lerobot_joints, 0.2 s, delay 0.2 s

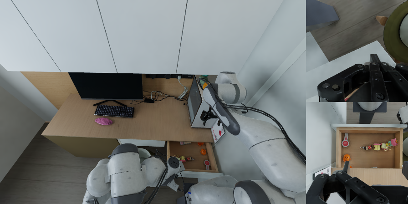R joints 17 -25 -17 -119 -7 77 0, 338 -339 421, -32 0 -95, 0 100 0, 87. L joints -93 21 15 -147 -31 167 -23, 131 -104 -27, -1 -1 -100, 46 89 -1, 1. Camera -79 2 1111, 66 5 -75, 5 -100 -2
{"right_j1.pos": 16.6, "right_j2.pos": -24.8, "right_j3.pos": -16.8, "right_j4.pos": -118.6, "right_j5.pos": -7.2, "right_j6.pos": 76.6, "right_j7.pos": 0.2, "right_grip.pos": 100, "left_j1.pos": -92.8, "left_j2.pos": 21.3, "left_j3.pos": 15.1, "left_j4.pos": -147.3, "left_j5.pos": -30.7, "left_j6.pos": 167.3, "left_j7.pos": -22.6, "left_grip.pos": 1}

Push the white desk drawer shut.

{"right_j1.pos": 16.6, "right_j2.pos": -24.8, "right_j3.pos": -16.8, "right_j4.pos": -118.6, "right_j5.pos": -7.2, "right_j6.pos": 76.6, "right_j7.pos": 0.2, "right_grip.pos": 100, "left_j1.pos": -92.8, "left_j2.pos": 28.3, "left_j3.pos": 21.9, "left_j4.pos": -142.0, "left_j5.pos": -30.1, "left_j6.pos": 170.8, "left_j7.pos": -26.2, "left_grip.pos": 1}
